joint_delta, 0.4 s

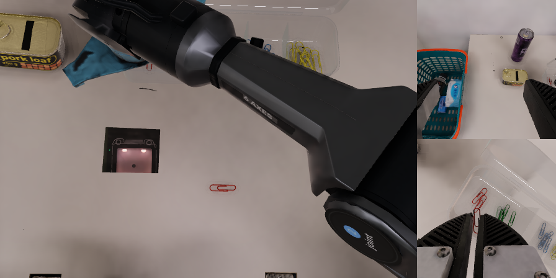R joints 49 117 -95 -19 63 24, 344 21 77, 34 -2 -94, 53 -82 21, 6. L joints -1 42 -69 0 68 0, 213 290 338, 80 0 -60, 1 -100 2, 94. Camera 7 -11 699, 34 -7 -94, -1 -100 7

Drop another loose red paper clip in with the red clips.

R489509475486496479496
